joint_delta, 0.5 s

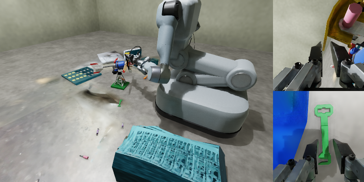R joints -71 25 -3 38 -33 36 -26, 120 -731 18, 0 -2 -100, 100 10 0, 24. L joints 71 -61 21 -101 46 22 -38, 436 15 349, 95 -29 13, -1 -41 -91, 14. Camera -277 1069 770, 41 -73 -54, -87 -49 1

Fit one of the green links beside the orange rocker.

R518499454490521493521476 L500500500500500500500501
